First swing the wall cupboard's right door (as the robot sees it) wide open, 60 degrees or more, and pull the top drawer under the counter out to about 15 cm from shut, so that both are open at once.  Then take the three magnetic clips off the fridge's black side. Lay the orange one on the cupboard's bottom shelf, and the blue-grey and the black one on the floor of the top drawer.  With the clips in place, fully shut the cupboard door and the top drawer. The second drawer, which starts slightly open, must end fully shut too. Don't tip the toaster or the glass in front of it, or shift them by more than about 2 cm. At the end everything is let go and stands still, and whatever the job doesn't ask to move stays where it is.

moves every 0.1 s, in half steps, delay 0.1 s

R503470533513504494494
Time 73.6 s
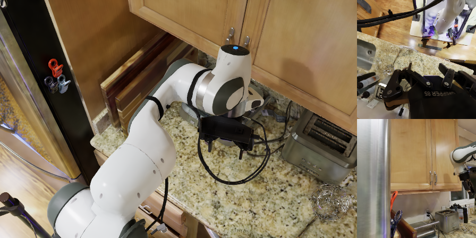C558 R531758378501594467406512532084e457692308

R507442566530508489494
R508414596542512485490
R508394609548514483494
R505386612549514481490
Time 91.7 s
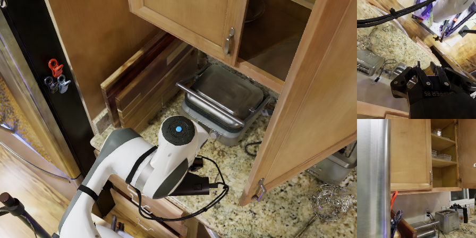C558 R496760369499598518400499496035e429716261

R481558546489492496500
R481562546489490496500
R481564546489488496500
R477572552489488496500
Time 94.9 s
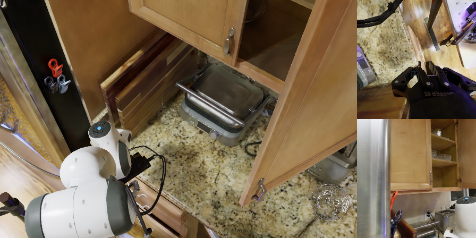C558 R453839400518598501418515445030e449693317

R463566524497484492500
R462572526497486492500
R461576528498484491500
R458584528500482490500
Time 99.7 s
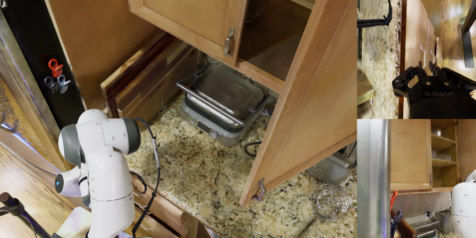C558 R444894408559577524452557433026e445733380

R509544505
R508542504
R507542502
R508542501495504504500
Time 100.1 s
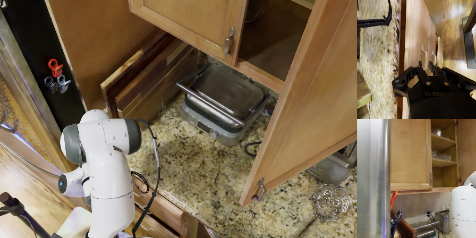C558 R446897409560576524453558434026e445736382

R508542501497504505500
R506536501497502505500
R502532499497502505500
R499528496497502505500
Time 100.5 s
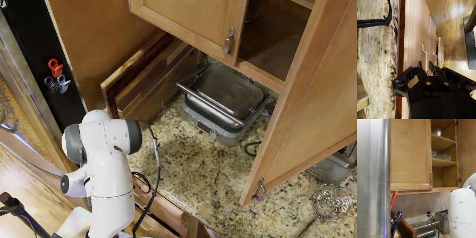C558 R448899410560576524453558434026e446738383

R498526497497502505500
R498524497497502505500
R498524497495502504500
R498522497495502504500
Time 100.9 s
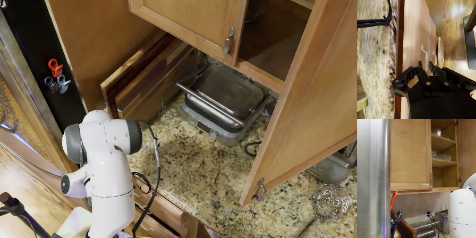C558 R448900410560576524452558434026e446739383

R499518498
R499510498
hold
hold
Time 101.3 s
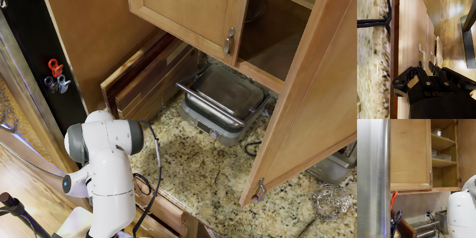C558 R448903409559578522450556434026e447741384

R498496501
R500494500
R500494500
R500494500
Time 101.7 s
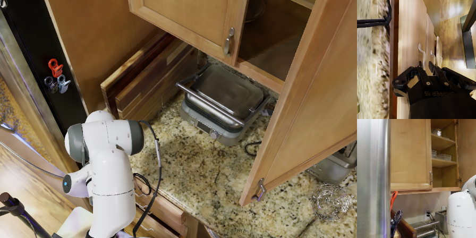C558 R448903409559578522451556433026e447741384

R500494500
R500494500
R500494500
R500494500
R500494500500500500474
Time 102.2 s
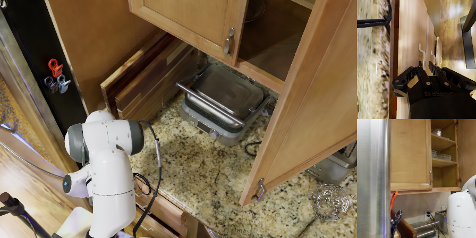C558 R448903409559578522451556433026e447741384

R500494500500500500474
R500494500500500500477
R498498497500500500487
R498498497500500500487
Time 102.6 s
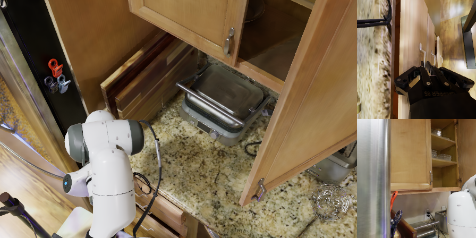C558 R448903410559578522451556433012e447741384

R498498497500500500487
R498498497
R498498497
R498498497
R498498497
R490498485498500501490
R484498477497500502490
R479498471495500504490
R480498472
R480498472495502504490
R482498474495502504490
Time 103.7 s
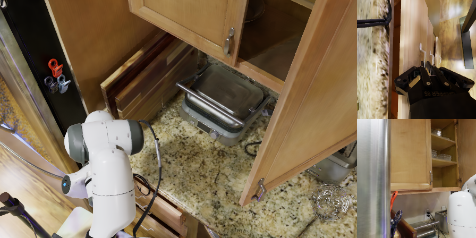C558 R446903408558578521451555432012e447740384

R482498474495502504490
R482498474495502504490
R482500474495502504490
R484500477495504504490
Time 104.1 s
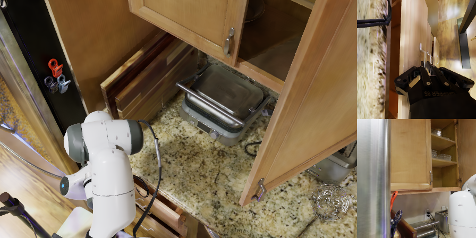C558 R444903405557579520451553431012e446740384

R488500482
R492500486
R494500489
R495500491
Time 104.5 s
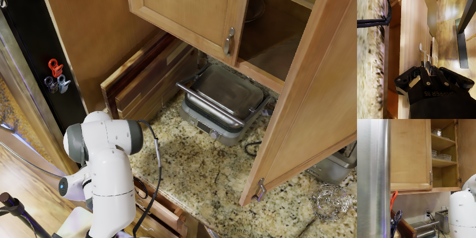C558 R443903404557580520450552431012e446740384

R494500492
R495500494
R496500495
hold
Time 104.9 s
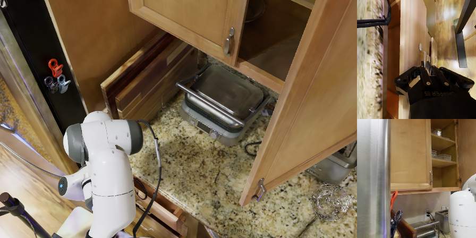C558 R443903403557580518449552431012e446740384

hold
hold
hold
R500494500500498500516
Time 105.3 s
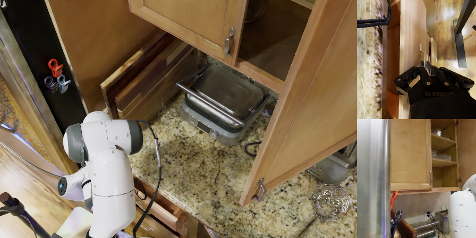C558 R442903402557581518449551431012e446740384

R498488497500498500516
R493440498505494503519
R494392505511492507510
R499350511516490510505
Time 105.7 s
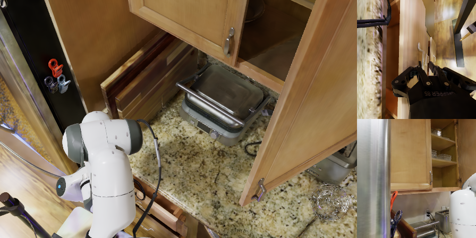C558 R440902401555581518449550430029e446738383

R501326507518490513500
R516374520516492508510
R529430533512494503507
R533490538508498501507
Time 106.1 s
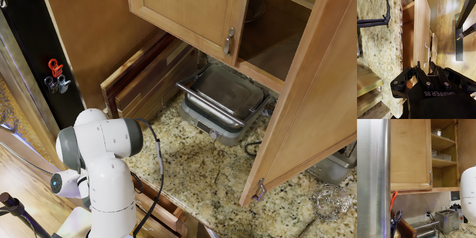C558 R437881403548583527449551431038e448720371

R530530538
R527548537
R523554538
R518554539
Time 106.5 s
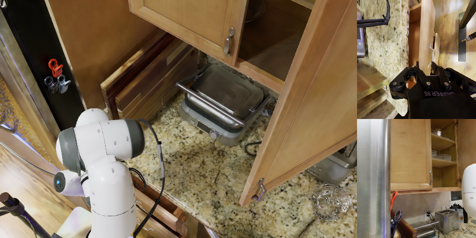C558 R440880405548583529451553431043e450718369

R514550537
R513548536
R513544536
R513544536
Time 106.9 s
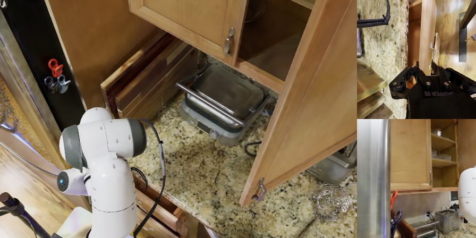C558 R441883407548583528451552430043e450721372

R515542534504504502500
R513538533504504502500
R511534530506502501500
R511530527
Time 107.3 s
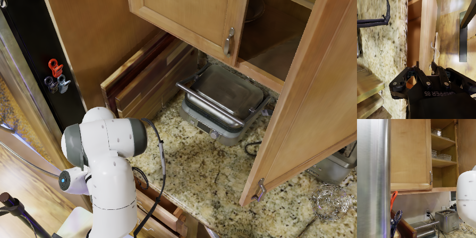C558 R442886408548583528450552430043e451723374

R510526525506502501500
R513524526506502501500
R513524526506502501500
R510522523
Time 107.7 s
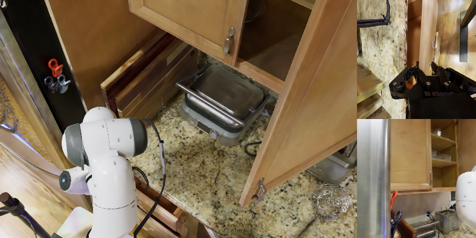C558 R442887409548583528451552430043e451724374

R507518515
R503510508
hold
R500496500
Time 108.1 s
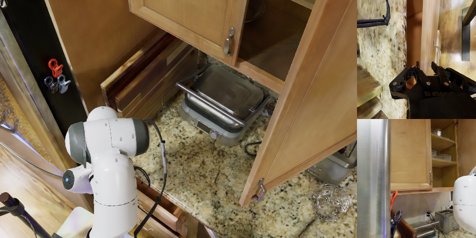C558 R443890411547583529449552431043e452727377

R500492500
R500490500
R499492498
R499492498
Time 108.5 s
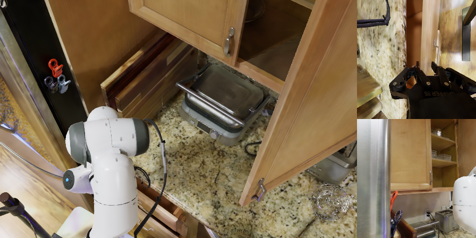C558 R444891412548583529449553432043e452727377

R499492498
R499492498
R500492497
R500492497
R502492499
R488494482494500505500
R473496466487500510500
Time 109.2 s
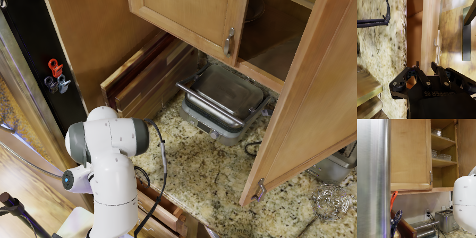C558 R443890412548583529450553432043e451727377

R459498451480500516500
R453498441474502518500
R458502447475502517500
R455504444475500517500
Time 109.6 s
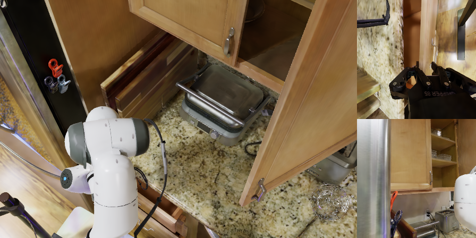C558 R440889408544586525448548429043e452725376

R454506445477500516500
R455506447477500516500
R461506457480500516500
R463508460481500515500
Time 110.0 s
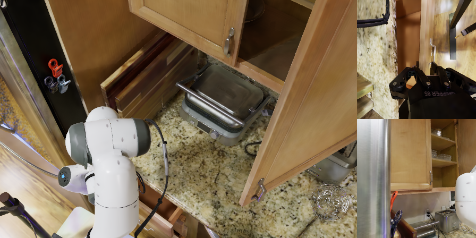C558 R436889403541589519446541426043e453724375

R466508463481500515500
R465508466483500514500
R465508466484500515500
R464510465484500515500
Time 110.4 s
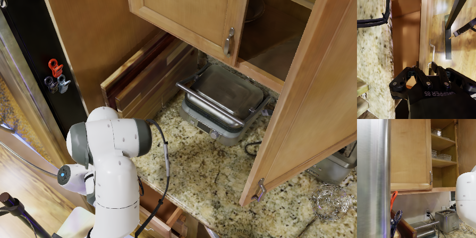C558 R434889401539591515445536425043e453724374

R464510465484500515500
R465510466483500514500
R469510471484500512500
R473510476489502512500
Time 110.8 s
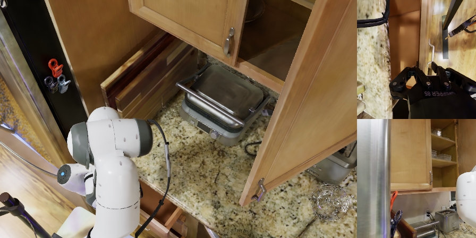C558 R432888399537592513444533424043e454723374

R475510479490502510500
R477510480490502510500
R478510482490502510500
R479510483492500509500
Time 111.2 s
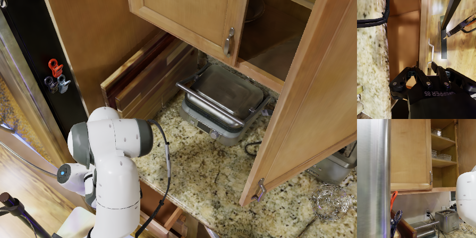C558 R431889398535593511443531423043e454723374

R484508487492500506500
R488508489495500504500
R491508492
R492508493
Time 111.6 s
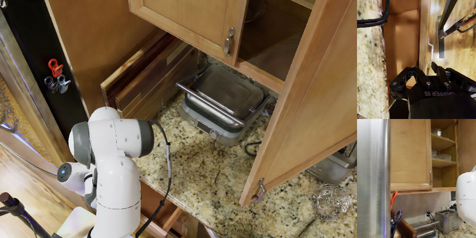C558 R429889396533594509443528423043e455723374

R495508497
R496508498
R497508500
R499508498
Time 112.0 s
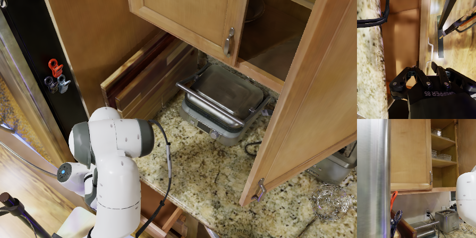C558 R429889396532594509443527423043e455723374

R500506500
R501506502
R502504503
R502502503
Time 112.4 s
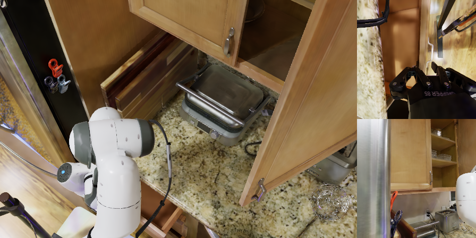C558 R428889395532595508442526422043e455724375

R502500503
R502500503
R502498503
R502498503
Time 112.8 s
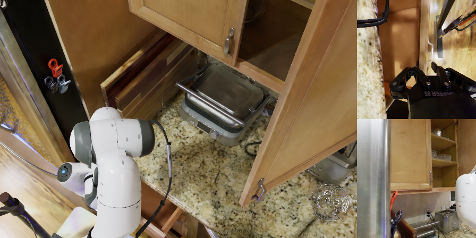C558 R428890395531595508442525423043e455724375

R504498505
R506494508
R507490509
R495446509
R481402508500502500500
R482360525499508508500
R493330539500512516500
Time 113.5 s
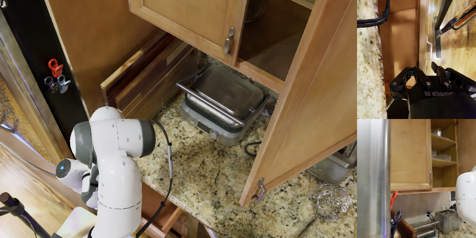C558 R427888396531595505441523423043e456723374

R513358533503508510500
R537358540504512512500
R540360537501516514500
R535350547499520518505
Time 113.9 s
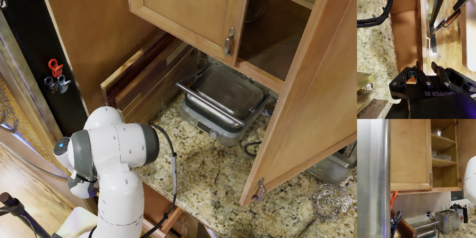C558 R422868402521598499433513427043e459709360

R536340555504520517505
R541336557510520515500
R543338550514522512500
R545340546518522506500
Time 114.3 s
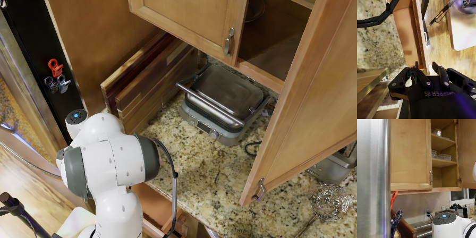C558 R421847413503600495423499437048e459700343

R543342545522522503500
R539340546527522502500
R533336548531524503500
R525334547535522508500
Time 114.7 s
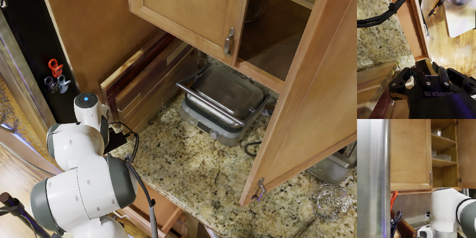C558 R424827422493600504416497447048e448694325

R518332545537520514500
R512342537541514519500
R505352529542508523500
R502368519543502525500
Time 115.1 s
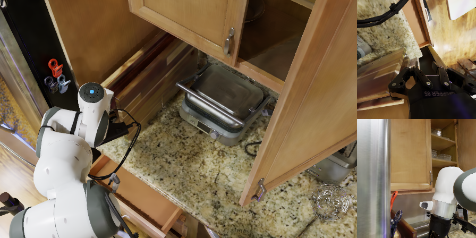C558 R425805431484596523411497454048e441694309

R502382512544498526500
R502398506544494526500
R501408502544492526500
R500414497544490526500
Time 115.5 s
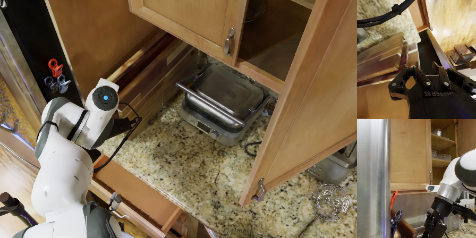C558 R423789436469585542413491452048e443694299

R499418496544488526500
R497420492544486526500
R495422491544484526500
R494424489544484526500
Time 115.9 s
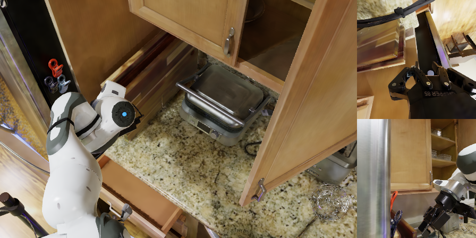C558 R422779438453569555418489444048e449695294

R491424489544482526500
R487422487544480529500
R486420486544480529500
R486418486545480531500
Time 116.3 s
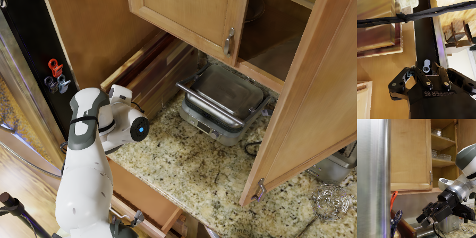C558 R420770439440549563424490436048e454695292

R486418486545480531500
R486418486545480531500
R486420486543480532500
R484422487542480530500
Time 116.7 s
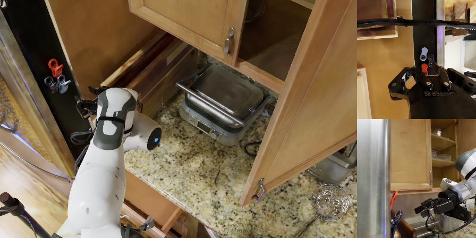C558 R419760439428525565432493427048e457695291

R484426490542480530500
R488448492530484522500
R491470492518490513500
R492482493509494505500
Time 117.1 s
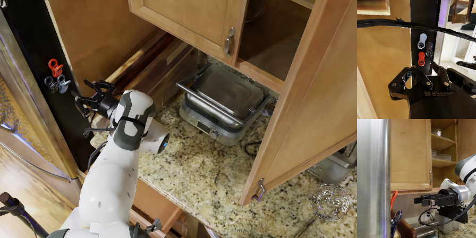C558 R418752439421504561439499421048e459694294

R491482492505496503500
R491480492505496503500
R494480492505498503500
R495482494
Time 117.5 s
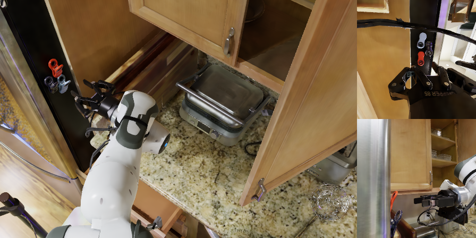C558 R417752439420502560440499420048e460694295

R498486494
R499490496
R501492494
R502496496
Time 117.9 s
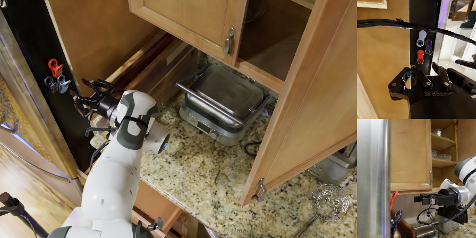C558 R416750438420500560440500420048e460694294

hold
R500502497
R500504497
R500506497
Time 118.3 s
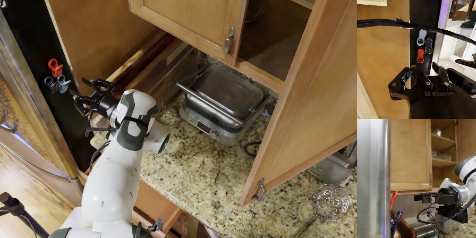C558 R417749438420500560440501420048e460694294

R500506497
R500504497
hold
hold
hold
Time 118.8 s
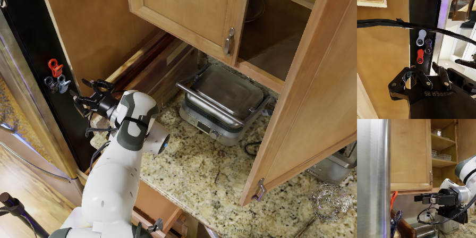C558 R417750438420500560440500420048e460694294

hold
R478494520503500508500
R458488541508500514500
R438486560515498519500
R429494572514498514500
R433500579512498511500
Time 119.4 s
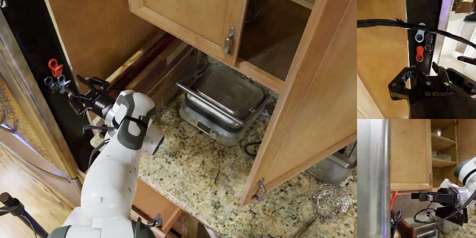C558 R412746440421491560440499420048e460694297

R440502579508498507500
R452502569507498505500
R461500560
R466500550
